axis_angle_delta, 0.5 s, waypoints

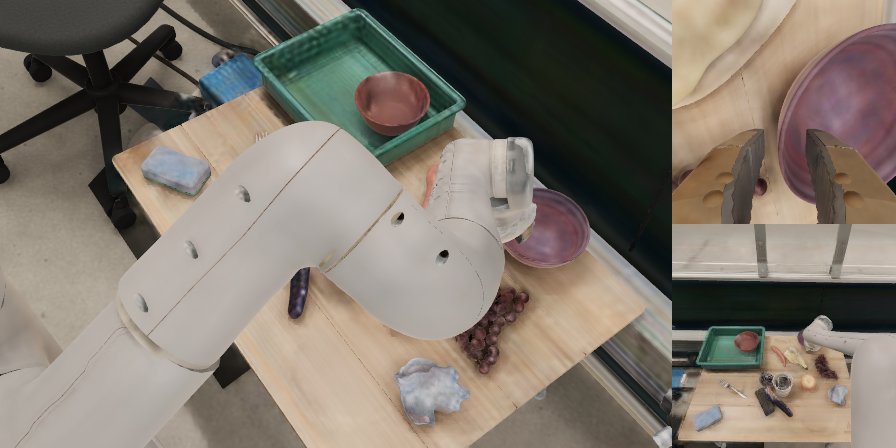R 723 -198 52, 35 -8 -93, 91 -21 36, 50. Camera 83 -506 1046, 37 43 -82, 76 -65 1

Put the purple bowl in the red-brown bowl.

position: -0.1 0.1 -0.5; rotation: 0.09 1.00 0.03 0.4; gripper: 0.0
